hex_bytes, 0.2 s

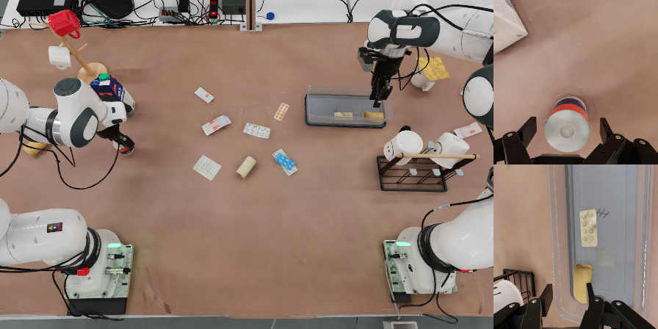R 453 930 601, -2 90 -43, 5 43 90, 48. L -480 990 463, 1 100 -1, 88 -1 -48, 85. Camera 1038, -2 93 36, 100 2 0

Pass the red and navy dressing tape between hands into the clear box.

80080080080080080076F7FD7FE7FA8008008000B7
